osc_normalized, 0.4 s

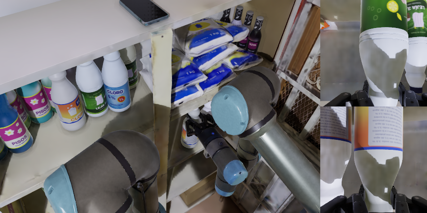R 568 -61 -142, 98 -16 -7, 16 99 1, 43. L 569 426 -122, 99 0 -17, 0 100 0, 48. Camera 20 443 712, 57 -36 -74, -54 -84 0

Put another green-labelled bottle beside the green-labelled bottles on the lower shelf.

[0.014, -0.007, -0.015, 0.000, 0.000, 0.000, 0.91, 0.021, 0.001, -0.016, 0.000, 0.000, 0.000, 0.79]
